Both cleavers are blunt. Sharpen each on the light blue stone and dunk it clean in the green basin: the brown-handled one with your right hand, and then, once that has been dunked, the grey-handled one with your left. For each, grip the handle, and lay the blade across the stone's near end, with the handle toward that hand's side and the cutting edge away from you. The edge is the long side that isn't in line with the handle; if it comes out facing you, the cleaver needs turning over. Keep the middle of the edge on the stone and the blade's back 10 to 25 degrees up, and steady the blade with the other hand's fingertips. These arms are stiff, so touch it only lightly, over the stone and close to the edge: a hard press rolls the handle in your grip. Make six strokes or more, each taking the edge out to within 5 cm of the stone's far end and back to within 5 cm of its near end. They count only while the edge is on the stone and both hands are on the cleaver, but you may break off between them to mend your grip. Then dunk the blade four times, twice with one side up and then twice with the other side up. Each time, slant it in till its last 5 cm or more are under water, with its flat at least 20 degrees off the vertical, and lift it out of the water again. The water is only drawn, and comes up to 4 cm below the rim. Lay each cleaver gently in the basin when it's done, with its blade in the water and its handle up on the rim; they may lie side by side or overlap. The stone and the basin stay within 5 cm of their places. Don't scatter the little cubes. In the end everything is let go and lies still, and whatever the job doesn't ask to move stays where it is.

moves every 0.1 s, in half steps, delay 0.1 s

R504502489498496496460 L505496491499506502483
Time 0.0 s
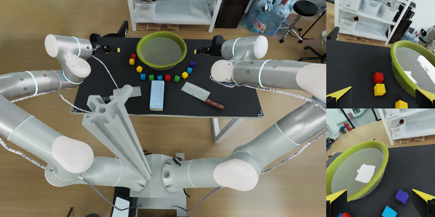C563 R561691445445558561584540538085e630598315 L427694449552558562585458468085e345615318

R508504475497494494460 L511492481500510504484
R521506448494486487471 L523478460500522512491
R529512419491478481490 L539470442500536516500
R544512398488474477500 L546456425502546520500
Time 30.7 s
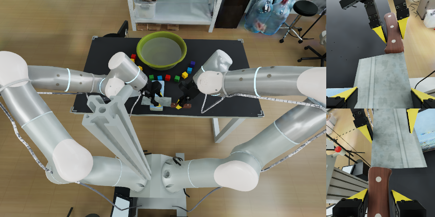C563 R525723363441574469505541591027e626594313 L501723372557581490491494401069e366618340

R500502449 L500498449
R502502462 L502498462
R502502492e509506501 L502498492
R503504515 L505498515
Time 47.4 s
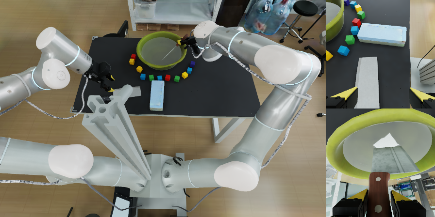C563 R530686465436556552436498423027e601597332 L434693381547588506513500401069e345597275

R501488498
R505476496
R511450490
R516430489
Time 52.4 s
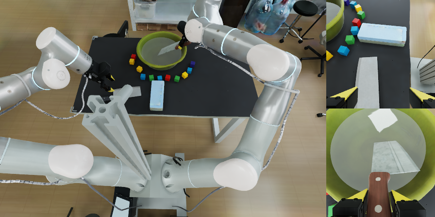C563 R533698462464593512546507589027e600607342 L434693381547588506513500401069e345597275

R510482494
R518456492
R527434490
R528418491
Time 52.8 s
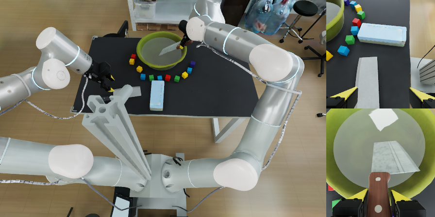C563 R535694461465593510546507589027e601605340 L434693381547588506513500401069e345597275

R527412493
R519430495
R514448496
R503486499
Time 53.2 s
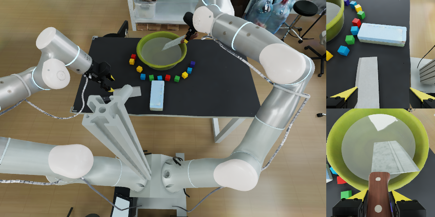C563 R540681459465593511546507589027e605602335 L434693381547588506513500401069e345597275

R491512504
R479544508
R472572509
R469588505
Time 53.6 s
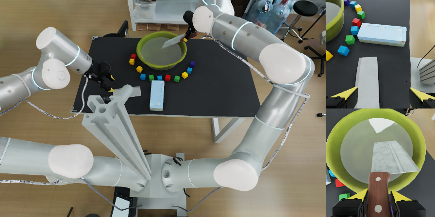C563 R538682461464592513546505589027e604602336 L434693381547588506513500401069e345597275

R469592505
R477572503
R483554502
R491528499
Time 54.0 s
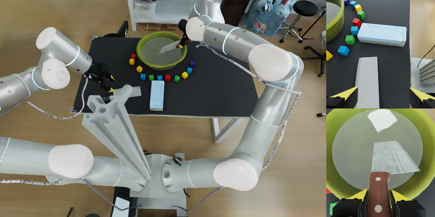C563 R534695462464593512546506589027e600606341 L434693381547588506513500401069e345597275

R497514498
R504494498
R509482496
R518454492
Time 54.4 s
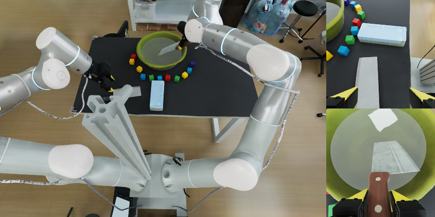C563 R533698462465593511546507589027e600606341 L434693381547588506513500401069e345597275

R527432490
R528416491
R528414491
R519430495
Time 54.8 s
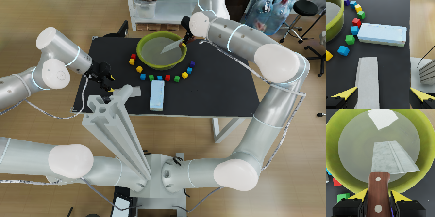C563 R538687459465593510546507589027e603603337 L434693381547588506513500401069e345597275

R513448498
R505474499
R501488498
R498496499
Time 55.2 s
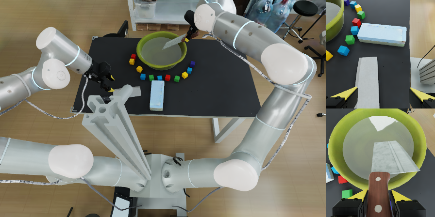C563 R541679459465593511546507589027e605601334 L434693381547588506513500401069e345597275

hold
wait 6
R499510506501498503490
R497520510501496505490
R492548521501492510490
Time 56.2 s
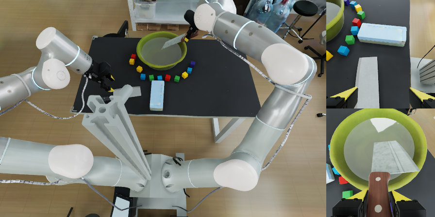C563 R540679459463592512544507589027e605602335 L434693381547588506513500401069e345597275

R488574528502488513490
R487594534503486515490
R488602537502484517490
R487600534502486517490
